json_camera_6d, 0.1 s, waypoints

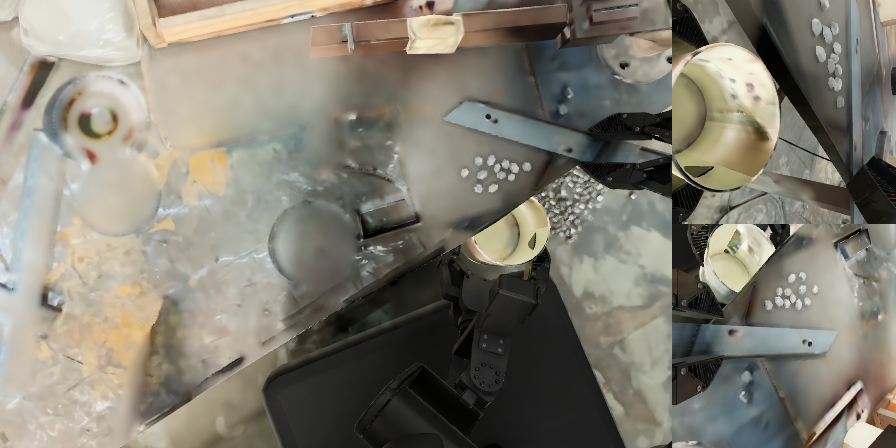R 306 -91 866, -61 -9 79, 27 -96 10, 36. L 215 -2 973, 25 -79 56, 95 30 -1, 94. Camera 861, 2 -11 -99
{"right": {"position": [0.306, -0.091, 0.866], "rotation": [-0.742, -0.277, -0.611, 0.272, -0.957, 0.103], "gripper": 0.036}, "left": {"position": [0.215, -0.002, 0.973], "rotation": [0.165, -0.539, -0.826, 0.954, 0.301, -0.005], "gripper": 0.094}}

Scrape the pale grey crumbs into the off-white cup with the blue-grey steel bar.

{"right": {"position": [0.301, -0.054, 0.862], "rotation": [-0.718, -0.267, -0.643, 0.261, -0.959, 0.107], "gripper": 0.000}, "left": {"position": [0.217, -0.003, 0.972], "rotation": [0.163, -0.536, -0.828, 0.954, 0.301, -0.007], "gripper": 0.052}}
